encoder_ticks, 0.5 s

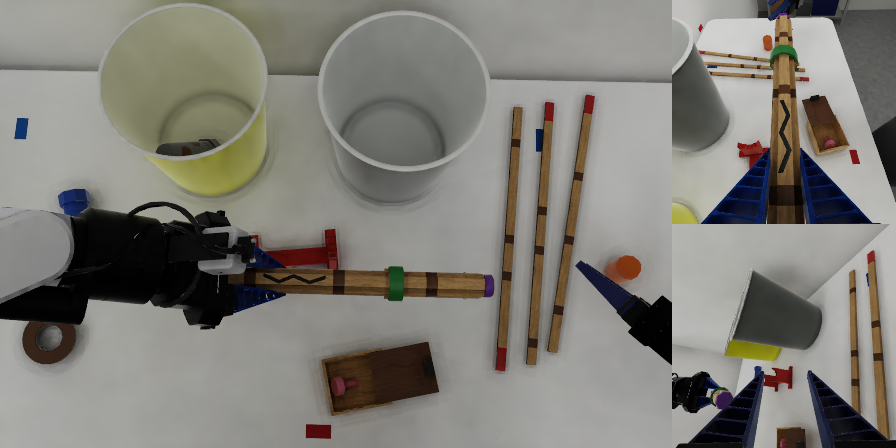R joints 3 -86 42 -93 -30 -48 3, 343 -319 181, 74 62 -24, 10 -46 -88, 47. L joints -68 78 -80 -113 -41 -32 -13, 316 51 222, -1 -82 -57, -100 1 1, 28. Camera 183 -17 1034, 24 0 -97, 1 -100 0
2083,1074,2527,990,1704,1497,2084,47,1269,2939,1140,758,1585,1688,1906,28

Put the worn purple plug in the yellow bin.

2153,1153,2562,868,1673,1397,2151,46,1269,2939,1140,758,1585,1688,1906,12
